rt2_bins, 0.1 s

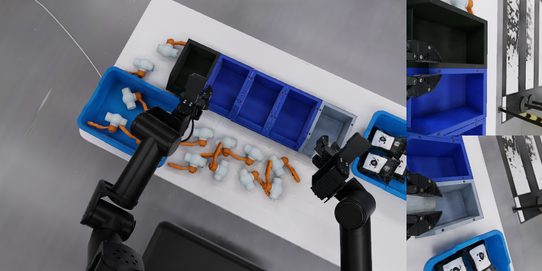R 582 -120 139, 60 2 -80, -19 -97 -16, 28. L 587 308 70, 71 2 -70, 2 -100 0, 23. Camera 210 125 1410, 17 8 -98, 45 -89 0

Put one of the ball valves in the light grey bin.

0 139 128 125 125 126 132 255 128 128 128 128 128 128 255
